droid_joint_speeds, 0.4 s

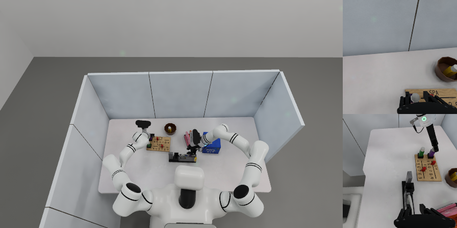R joints 60 83 -132 -71 -81 -62 129, 371 -37 155, 1 50 -87, 100 -3 0, 25. L joints -41 -93 119 66 141 53 -213, 528 241 86, 54 -4 -84, -6 -100 1, 37. Camera -181 45 1381, 57 3 -82, 2 -100 -2

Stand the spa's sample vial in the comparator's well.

[0.00, 0.00, 0.00, 0.00, 0.00, 0.00, 0.00, 0.59, 0.01, -0.06, 0.02, -0.11, 0.03, -0.09, 0.02, 0.39]
